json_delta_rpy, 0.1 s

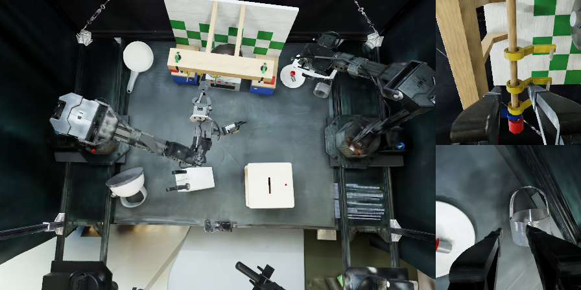R 232 -336 68, 4 -44 -90, -51 -78 36, 24. L 112 75 272, 99 -12 8, 8 0 -100, 26. Camera -200 22 1029, 18 1 -98, 2 -100 -1

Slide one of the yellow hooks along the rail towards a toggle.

{"right": {"position": {"x": 0.8, "y": -0.7, "z": -0.4}, "rotation": {"roll": 0.8, "pitch": -0.1, "yaw": -0.9}, "grip": 0.36}, "left": {"grip": 0.40}}
